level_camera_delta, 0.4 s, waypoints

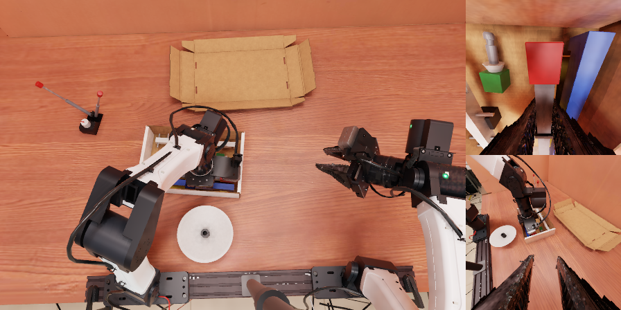R 183 639 210, -78 51 37, 44 1 90, 32. L -87 863 240, 1 100 0, -4 0 -100, 20. Camera 885, -1 95 33, 100 1 0

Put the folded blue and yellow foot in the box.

R500500500500500500499 L502499499500500500494
